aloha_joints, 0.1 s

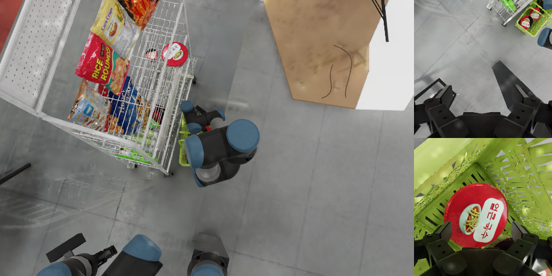R joints -239 96 -60 -107 -100 -298, 225 -452 -758, -32 18 -93, -82 45 37, 85. L joints -205 -117 115 -89 -90 18, 330 246 296, 0 0 -100, -68 -74 0, 85. Camera 61 18 1297, 5 -20 -98, -97 -25 0
[-3.575, -2.036, 2.015, -1.551, -1.571, 0.312, 1.00, -4.174, 1.670, -1.050, -1.864, -1.753, -5.209, 1.00]

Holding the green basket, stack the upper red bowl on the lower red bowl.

[-3.575, -2.036, 2.015, -1.551, -1.571, 0.312, 1.00, -4.163, 1.685, -1.112, -1.800, -1.791, -5.240, 1.00]
